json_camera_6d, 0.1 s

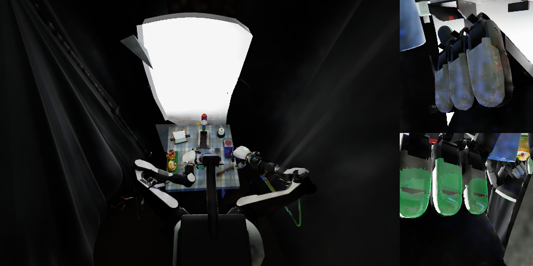R 233 206 1254, -64 64 43, 45 76 -47, 26, tips 49 104 69, 59 60 79, 27 85 -5, 45 78 -12, 57 80 -32. L 15 181 1267, 86 -14 48, -39 -78 48, 89, tips 30 -132 75, 37 -17 85, 18 -76 6, 34 -76 -8, 49 -75 -21. Camera 1256, 0 -55 -84
{"right": {"position": [0.233, 0.206, 1.254], "rotation": [0.625, 0.102, 0.774, 0.452, 0.761, -0.465], "gripper": 0.026, "thumb": [0.049, 0.104, 0.069], "index": [0.059, 0.060, 0.079], "middle": [0.027, 0.085, -0.005], "ring": [0.045, 0.078, -0.012], "little": [0.057, 0.080, -0.032]}, "left": {"position": [0.015, 0.181, 1.267], "rotation": [-0.314, 0.604, 0.733, -0.394, -0.785, 0.478], "gripper": 0.089, "thumb": [0.030, -0.132, 0.075], "index": [0.037, -0.017, 0.085], "middle": [0.018, -0.076, 0.006], "ring": [0.034, -0.076, -0.008], "little": [0.049, -0.075, -0.021]}}

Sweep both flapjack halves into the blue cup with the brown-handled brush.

{"right": {"position": [0.235, 0.205, 1.253], "rotation": [0.631, 0.097, 0.770, 0.450, 0.762, -0.465], "gripper": 0.033, "thumb": [0.049, 0.103, 0.068], "index": [0.059, 0.060, 0.078], "middle": [0.027, 0.085, -0.005], "ring": [0.045, 0.078, -0.012], "little": [0.057, 0.080, -0.032]}, "left": {"position": [0.009, 0.178, 1.259], "rotation": [-0.310, 0.606, 0.733, -0.385, -0.785, 0.486], "gripper": 0.095, "thumb": [0.031, -0.132, 0.075], "index": [0.037, -0.018, 0.085], "middle": [0.018, -0.076, 0.006], "ring": [0.034, -0.076, -0.008], "little": [0.048, -0.075, -0.021]}}
